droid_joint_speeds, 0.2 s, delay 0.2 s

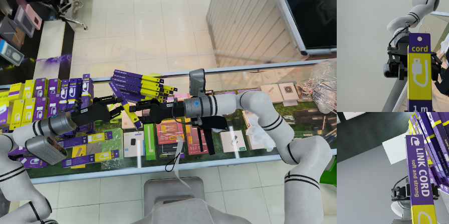R joints 51 84 -104 -84 -45 -52 228, 344 104 220, -1 100 -5, -35 -5 -93, 43. L joints -26 -80 65 71 53 89 -45, 388 154 201, 30 -95 -7, -36 -5 -93, 30. Camera 195 27 660, 32 -3 -95, -9 -100 0

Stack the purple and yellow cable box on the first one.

[-0.07, -0.04, 0.05, 0.00, 0.03, -0.09, -0.02, 0.26, 0.02, 0.04, -0.02, -0.07, -0.03, 0.08, 0.04, 0.71]
